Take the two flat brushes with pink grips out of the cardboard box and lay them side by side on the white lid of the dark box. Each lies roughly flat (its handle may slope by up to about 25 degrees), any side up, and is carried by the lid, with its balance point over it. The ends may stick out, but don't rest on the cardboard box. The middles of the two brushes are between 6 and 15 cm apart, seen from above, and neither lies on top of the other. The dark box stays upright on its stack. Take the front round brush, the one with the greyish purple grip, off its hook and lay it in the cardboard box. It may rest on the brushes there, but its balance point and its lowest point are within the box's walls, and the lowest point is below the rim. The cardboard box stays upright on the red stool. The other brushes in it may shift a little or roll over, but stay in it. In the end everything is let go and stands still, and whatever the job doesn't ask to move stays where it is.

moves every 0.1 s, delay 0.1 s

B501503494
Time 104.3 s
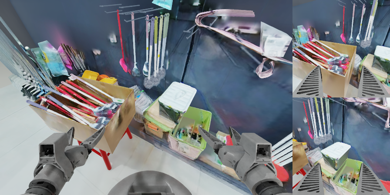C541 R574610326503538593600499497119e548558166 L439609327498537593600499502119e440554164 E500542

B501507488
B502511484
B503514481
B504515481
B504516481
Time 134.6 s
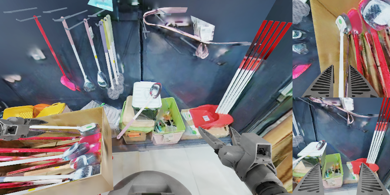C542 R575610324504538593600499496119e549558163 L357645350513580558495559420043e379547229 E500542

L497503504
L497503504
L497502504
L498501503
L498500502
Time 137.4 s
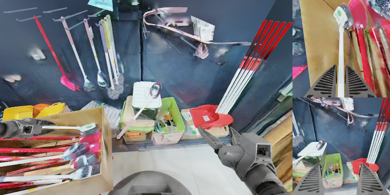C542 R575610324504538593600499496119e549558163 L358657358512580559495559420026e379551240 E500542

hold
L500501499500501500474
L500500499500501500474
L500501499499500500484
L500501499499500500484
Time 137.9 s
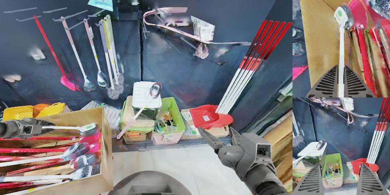C542 R575610324504538593600499496119e549558163 L358657358513580559494560420016e379551240 E500542

L500501499500500500484
hold
hold
L501492499
L501483497501501499490
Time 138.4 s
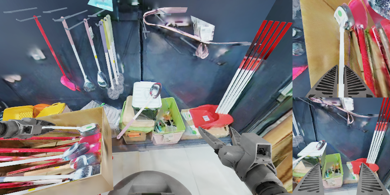C542 R575610324504538593600499496119e549558163 L358656358512580559494560420016e379551240 E500542

L502468496505501495490
L503458493508501492490
L501454488510502489490
L501452486512502488490
L499447489513502488490
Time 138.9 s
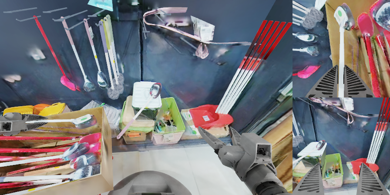C542 R575610324504538593600499496119e549558163 L358635356523569569501570429016e378547234 E500542

L500447489513502487490
L498466495509501493490
L498487501504500499490
L499496502
L500497502
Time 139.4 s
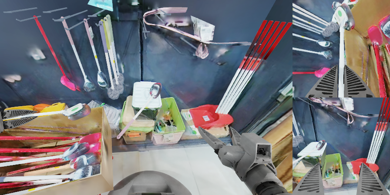C542 R575610324504538593600499496119e549558163 L358619353532555577509579439016e378546232 E500542

L500497501
L500497501
L500498501
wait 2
L508499507
L516499513500498500490
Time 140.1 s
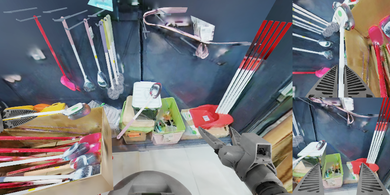C542 R575610324504538593600499496119e549558163 L358618354532555577509579440016e378547231 E500542

L524502516
L529506516499498499490
L530503518500497499490
L530502519500497500490
L530502519500497500490
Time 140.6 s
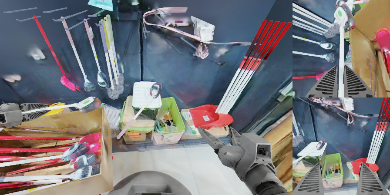C542 R575610324504538593600499496119e549558163 L369618362530554579512580441016e379549225 E500542

L530502519
L530502519499498500490
L529499521500497500490
L529498522
L529499521501498500490
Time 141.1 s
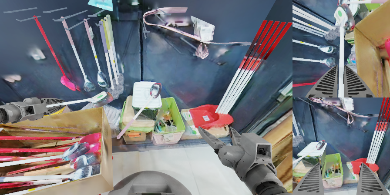C542 R575610324504538593600499496119e549558163 L386619373526555580515579441016e380553224 E500542

L528496522501497501490
L529496522500497501490
L529496523501498500490
L529495524501498500490
L528494524501497501490e498498521
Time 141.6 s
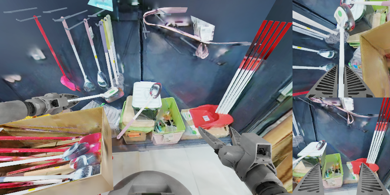C542 R575610324504538593600499496119e549558163 L400620382522555581518579442016e381555229 E500542

L527492524502497501490
L528493524
L528492524501498500490
L528490525501496499490
L529490525500495498490
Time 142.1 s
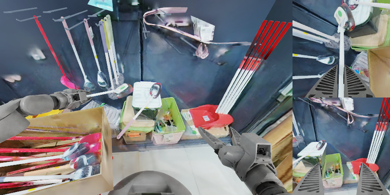C542 R575610324504538593600499496119e549558163 L414621392518555581520579442016e381556240 E500542

L528489524499493497490
L528489524498492496490
L530490523497491495490
L531489523496490494490
L532489523496490494490
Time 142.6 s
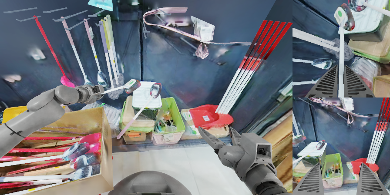C542 R575610324504538593600499496119e549558163 L431624402510561579533573440016e387564259 E500542

L532489524496491494490
L532491523496490493490
L532492522496490493490
L534495521495490493490
L533495521495490493490
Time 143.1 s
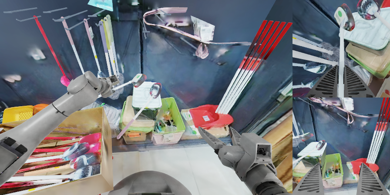C542 R575610324504538593600499496119e549558163 L446624410503567574549563440016e400570280 E500542

L534495520495490493490
L534497519495491494490
L535498519494491494490
L538501517494491493490
L547508513492491491490
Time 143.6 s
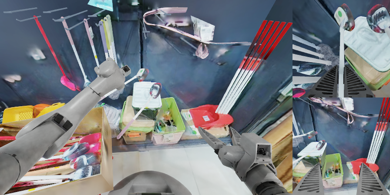C542 R575610324504538593600499496119e549558163 L460623420496574567567552447016e425569300 E500542

L547506513492492492490
L543504514493492492490
L538502515495492493490
L535509511496495493490
L531514508496497493490
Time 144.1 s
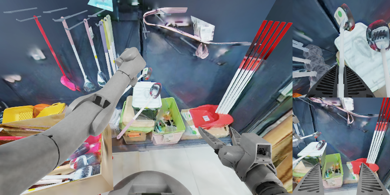C542 R575610324504538593600499496119e549558163 L477627427496582557581536454016e451563309 E500542

L520523504498499492490
L514528502500501491490e503515492
L505533498500501492490
L506531496499501494490
L504525497500501495490
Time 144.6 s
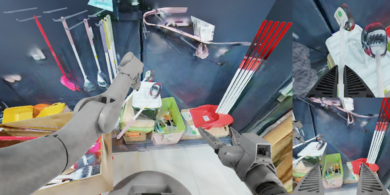C542 R575610324504538593600499496119e549558163 L483639429506583555586524455016e456565308 E500542

L502515498500501497490
L501512498500500497490
L501511499500500497490
L501512499500501497490
L501511499
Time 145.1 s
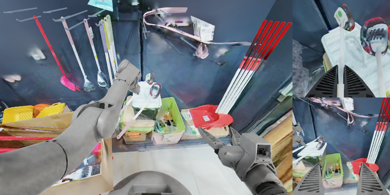C542 R575610324504538593600499496119e549558163 L484646428510583555587519455016e454569306 E500542

L501510498500500498490
L501508499
L502506499
L502506499500501498490
L503507499e493500500
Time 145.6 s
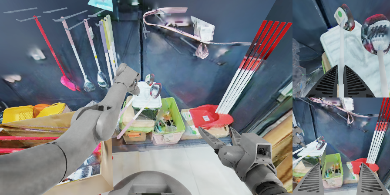C542 R575610324504538593600499496119e549558163 L484650428513582556587517455016e453571305 E500542

L501506499e493499501
L496504499
L499503499
L501502499
L501501499
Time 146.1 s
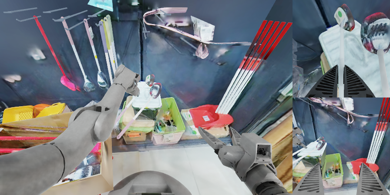C542 R575610324504538593600499496119e549558163 L484651428514582556587516454016e451571304 E500542

hold
hold
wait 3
L501500500500500499529
L501500500500500499529
L500500500500500500523
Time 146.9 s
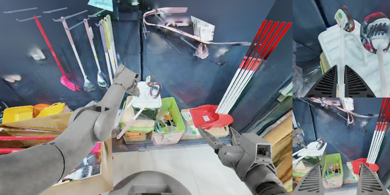C542 R575610324504538593600499496119e549558163 L484652428514582555587516454031e451571304 E500542

hold
hold
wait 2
L499491495
L497482490
L494477488501500503500
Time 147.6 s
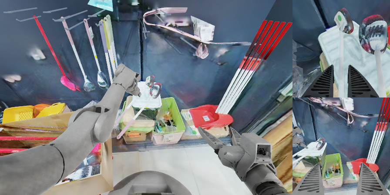C542 R575610324504538593600499496119e549558163 L485649427515582555587515454043e451572304 E500542

L493475487502500505500
L494476487503501509500
L494478489505502512500
L495479491506502515500
L495480491507502517500
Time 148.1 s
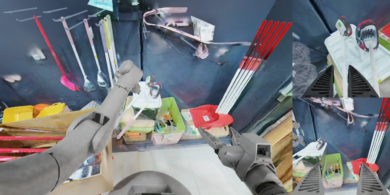C542 R575610324504538593600499496119e549558163 L483636421504580560582531453043e450576301 E500542

L496480492508503517500e511510491
L495481492508503518500e514512489
L504484489506504517500
L502483490506503516500
L495482492506503512500
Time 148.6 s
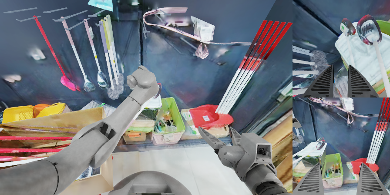C542 R575610324504538593600499496119e549558163 L481625417483568571564563456043e454580297 E500542

L493483492505504508500
L482483495504505500500e478517483
L476483496502506494500e471520478
L474486494500507489500
L471485495499508486500
